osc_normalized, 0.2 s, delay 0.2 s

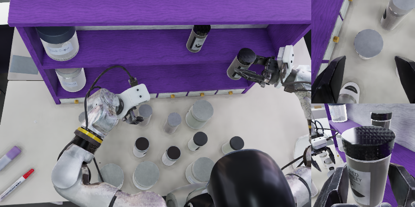R 348 -141 295, 47 87 -17, 88 -48 -1, 43. L 304 119 121, 17 -58 -79, -96 -30 1, 59. Camera 13 201 859, 38 -17 -91, -12 -98 13

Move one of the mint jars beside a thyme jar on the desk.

[0.003, 0.001, 0.001, -0.009, -0.009, -0.007, 1.00, 0.002, 0.000, 0.002, 0.000, 0.000, 0.000, -0.45]
